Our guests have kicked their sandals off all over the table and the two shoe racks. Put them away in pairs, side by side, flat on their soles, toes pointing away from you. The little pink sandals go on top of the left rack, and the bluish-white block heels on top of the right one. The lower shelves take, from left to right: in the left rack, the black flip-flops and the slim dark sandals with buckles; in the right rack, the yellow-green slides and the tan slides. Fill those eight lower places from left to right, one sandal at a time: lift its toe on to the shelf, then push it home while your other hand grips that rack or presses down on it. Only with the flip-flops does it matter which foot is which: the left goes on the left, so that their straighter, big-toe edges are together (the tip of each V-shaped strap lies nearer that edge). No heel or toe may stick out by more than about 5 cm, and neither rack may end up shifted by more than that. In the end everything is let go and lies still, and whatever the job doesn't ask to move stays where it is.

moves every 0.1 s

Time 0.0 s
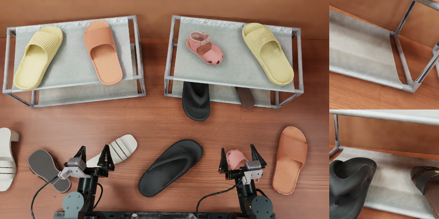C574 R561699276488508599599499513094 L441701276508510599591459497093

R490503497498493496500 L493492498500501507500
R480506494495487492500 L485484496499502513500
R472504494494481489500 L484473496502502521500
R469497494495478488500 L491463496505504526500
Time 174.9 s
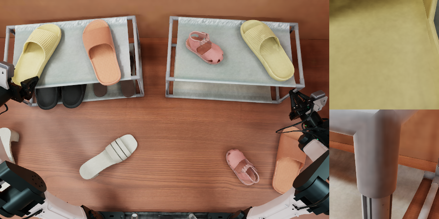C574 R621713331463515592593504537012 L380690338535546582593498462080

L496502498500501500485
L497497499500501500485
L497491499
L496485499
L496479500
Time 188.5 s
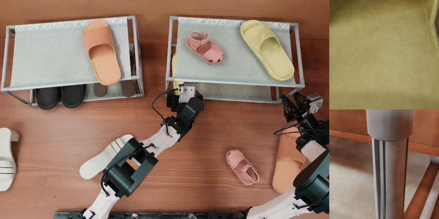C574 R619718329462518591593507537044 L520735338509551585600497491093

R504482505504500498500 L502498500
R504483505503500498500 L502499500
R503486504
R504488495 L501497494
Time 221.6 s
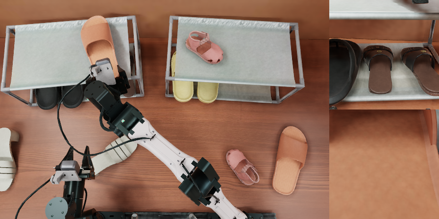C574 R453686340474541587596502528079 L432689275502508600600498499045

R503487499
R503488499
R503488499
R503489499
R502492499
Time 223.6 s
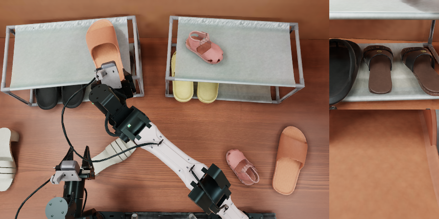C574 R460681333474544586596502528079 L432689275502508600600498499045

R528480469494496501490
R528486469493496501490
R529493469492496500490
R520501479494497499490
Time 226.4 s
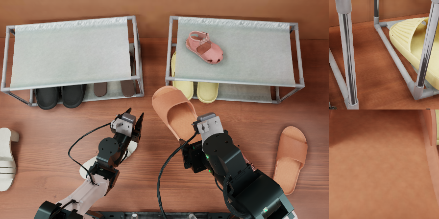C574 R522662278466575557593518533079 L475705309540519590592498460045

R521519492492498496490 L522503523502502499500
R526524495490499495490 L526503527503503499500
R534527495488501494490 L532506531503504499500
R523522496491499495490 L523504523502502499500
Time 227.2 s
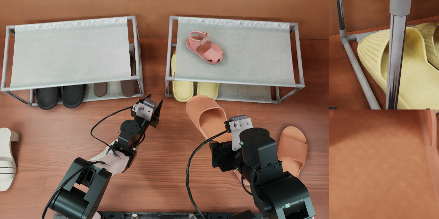C574 R544671277479583552598514517079 L492710323548516587588498452045

R519529503495500497490 L518502523503503499500
R521533504497501498490 L517500525503502499500
R527539506498503497490 L518502529
R517531503497501498490 L514502521
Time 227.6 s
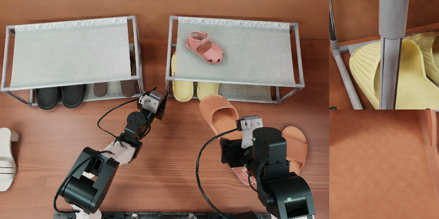C574 R553677279486583554599511509079 L497711330549513586587498451045

R514531502498500498490 L512503518
R513532504500500499490 L510504518
R518539506501502498490 L510504518
R520544506501502498490 L509504516
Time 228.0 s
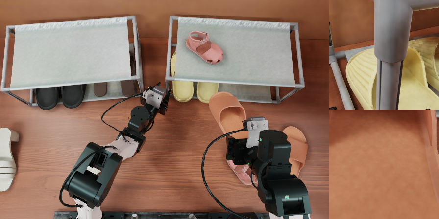C574 R560685282491580560600508504079 L500711335549513586587498451045

R521547507502502497490 L509503515
R513538502 L507504512
R511539503500499498490 L506504508
R512541507502500499490 L504504505
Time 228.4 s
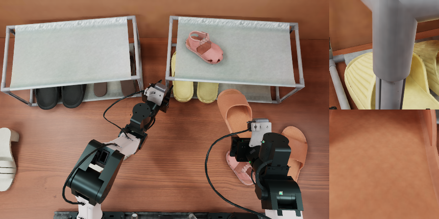C574 R566694285497575566600505498079 L501711337549513586587498450045

R515548508503502498490 L504503505
R509542502 L504503505
R507539501498499499490 L503503505
R509537505501499499490 L503503503
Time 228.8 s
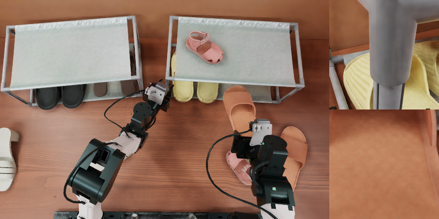C574 R571702289502570572600503494079 L501712338549513586587498450045

R510546508502500499490 L501502502500501501460
R508556508500499500490 L501501501500501501460
R507560507498499501490 L501499501501500500480
R503553506496498501490 L499499501500499500490
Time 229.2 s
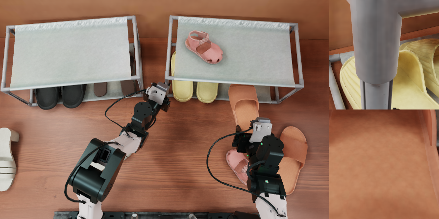C574 R576713295506563578600502490079 L502712338550513585586498449011

R498545505494497501490 L499500501500499500490
R495538506494496502490 L499500501500499500490
R495535507494496501490
R494535507494496501490
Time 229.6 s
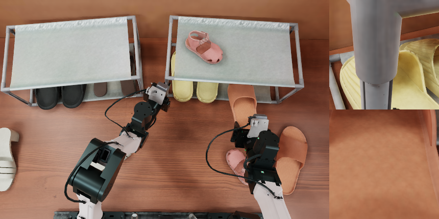C574 R577720300506563577599502490079 L502712338550513585586498449011

R495533508494496501490
R496529508495497501490
R496525508497497501490
R495525510498497501490
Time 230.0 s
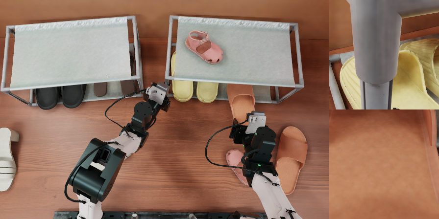C574 R578725304506562578599502490079 L502712338550513585586498449011

R495526511499496501490
R495529520501497501490
R495532527502496501490
R494531528502496501490
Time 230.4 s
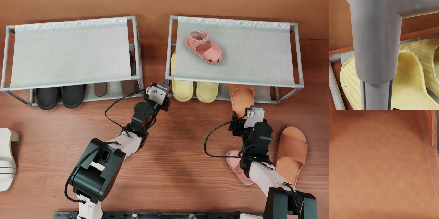C574 R580729313507556583599502490079 L502712338550513585586498449011

R493528530501496501490
R492525530501496501490
R492524529501497501490
R492521519499497501490
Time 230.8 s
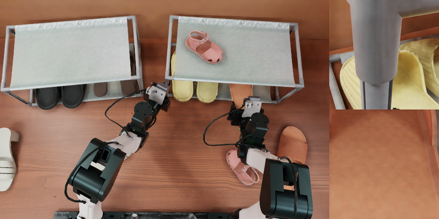C574 R580733325507550586600502491079 L502712338550513585586498449011

R492519516500497501490
R493518514500497501490
R493518514500497501490
R493516511500497502490
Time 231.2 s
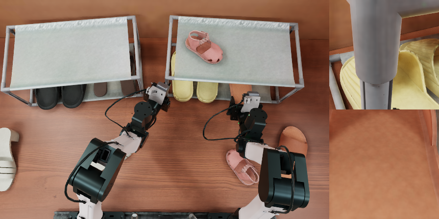C574 R581735330507547588600502492079 L502712338550513585586498450011

R492516509500497502490
R492515508500497501490
R492514506500498501490
R492515506502498501490
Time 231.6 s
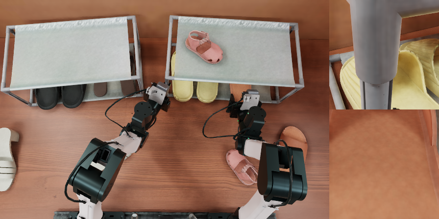C574 R581736333507545589600502492079 L502712338550513585586498450011

R492516506504497501490
R493518504503497501490
R493518500
R493515498498498501490
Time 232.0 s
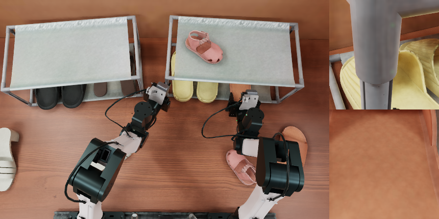C574 R581737335507540591600502492079 L502712338550513586586498450011

R493512499498498501490
R493512499498498501490
R492512499498497501490
R493510499498497501490
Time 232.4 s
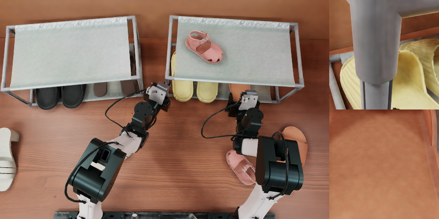C574 R580738335506540591600502492079 L502712338550513586586498450011

R495508498
R496506499
R496505499
R496504499
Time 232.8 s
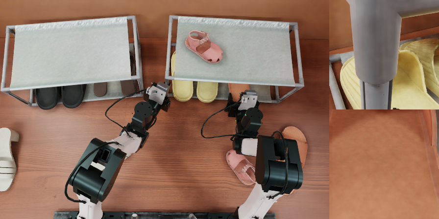C574 R580739335506540591600503492079 L502712338550513586587498450011

R496504498
R497504498
R497504498
R497504498
R497504498
R498504498
R498504498
R498503498
R499503498
R499503498
R499503498
R499503498
R499503498
R500503498
R500503498
R500503498
R500503498
R500503499
R500503498
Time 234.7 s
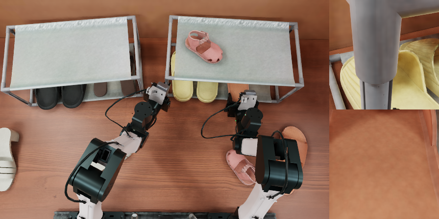C574 R579739335504540591600503494079 L502712338550513586587499450011

R500503499499501500515
R500502499499501500515
R500502499499501500511
R505502498
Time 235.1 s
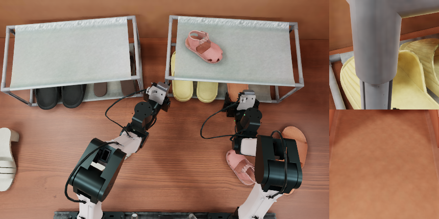C574 R578739336503540592600503495092 L502712338550513586587499450011

R505502498
R505502498
R504502498
R504501499
R504499491
R503496484
R502490472
R502482465
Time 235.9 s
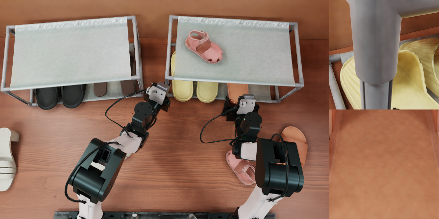C574 R577741328503544590600503495092 L502712338550513586587499450011

R503475462
R508459474503502499500
R512456480501503500500
R519452485501504500500
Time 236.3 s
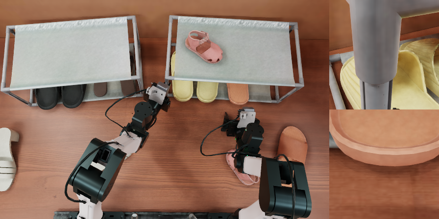C574 R577740313503557582600505493092 L502712338550513586587499450011

R521453486502503500500
R523456483501503500500
R524459480499502500500
R525459479499502499500
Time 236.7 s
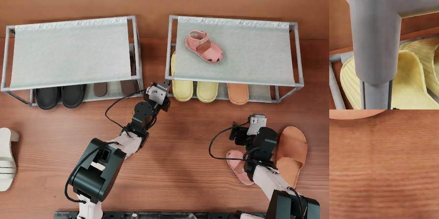C574 R583736301505570572599507487092 L502712338550513586587499450011

R520461492504501498500
R520460494504500498500
R523462488501500498500
R528455487501501497500
